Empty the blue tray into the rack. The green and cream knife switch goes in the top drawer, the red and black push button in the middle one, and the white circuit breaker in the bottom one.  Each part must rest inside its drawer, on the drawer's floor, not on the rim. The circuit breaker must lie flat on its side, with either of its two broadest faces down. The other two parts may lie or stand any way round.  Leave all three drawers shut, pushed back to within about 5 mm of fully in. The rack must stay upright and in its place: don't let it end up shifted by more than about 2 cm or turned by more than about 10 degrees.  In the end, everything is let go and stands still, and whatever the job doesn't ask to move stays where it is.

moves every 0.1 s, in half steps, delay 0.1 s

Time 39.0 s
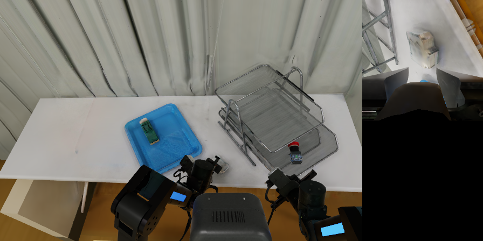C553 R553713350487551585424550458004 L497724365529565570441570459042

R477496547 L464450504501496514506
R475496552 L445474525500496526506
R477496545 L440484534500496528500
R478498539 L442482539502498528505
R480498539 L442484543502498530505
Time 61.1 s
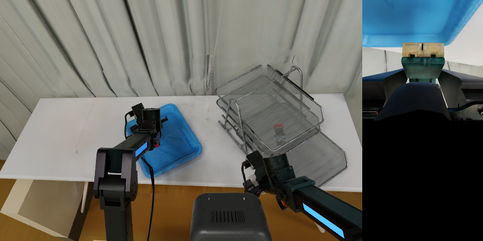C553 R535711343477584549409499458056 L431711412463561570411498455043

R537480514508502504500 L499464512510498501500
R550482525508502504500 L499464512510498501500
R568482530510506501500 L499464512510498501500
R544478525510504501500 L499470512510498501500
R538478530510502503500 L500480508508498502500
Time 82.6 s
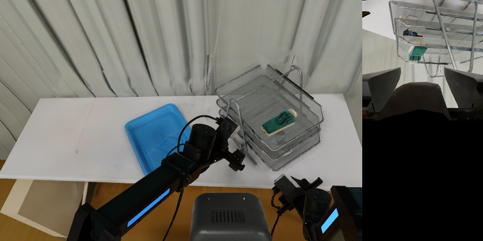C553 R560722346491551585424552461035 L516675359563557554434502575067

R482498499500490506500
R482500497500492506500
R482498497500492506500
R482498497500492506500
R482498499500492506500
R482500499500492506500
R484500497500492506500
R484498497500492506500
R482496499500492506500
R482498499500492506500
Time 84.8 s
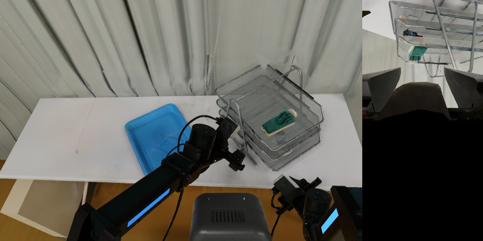C553 R559722346488551585424551459035 L516675359563557554434502575067

R488500499500494504500
R488500499500494504500
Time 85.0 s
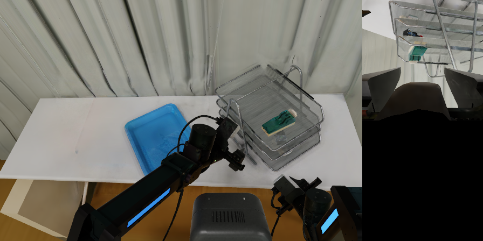C553 R559722346488551585424551459035 L516675359563557554434502575067

done
